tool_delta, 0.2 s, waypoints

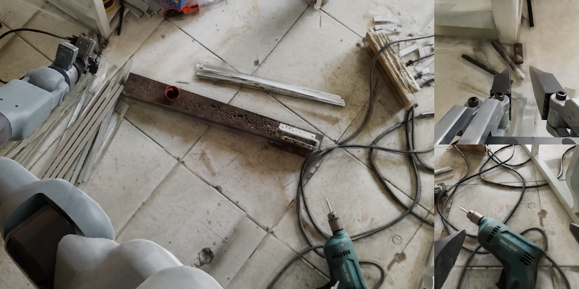R 305 1212 -34, 46 58 67, 81 3 -58, 101. L -334 1402 622, 22 73 65, 90 10 -42, 20. Camera 1441, 0 97 24, 100 0 0

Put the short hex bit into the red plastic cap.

L500498503500500500499
